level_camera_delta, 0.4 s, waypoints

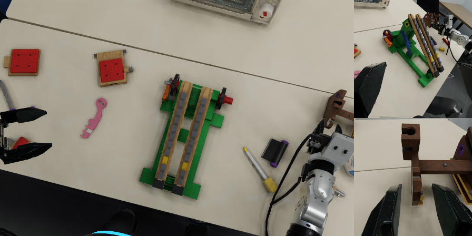R 352 758 184, 36 25 90, 93 1 -38, 32. L -241 590 138, 93 25 27, 36 -46 -81, 81. Camera 808, 0 97 26, 100 0 0

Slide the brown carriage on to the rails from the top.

R504508511499500500499 L500500500500500500501
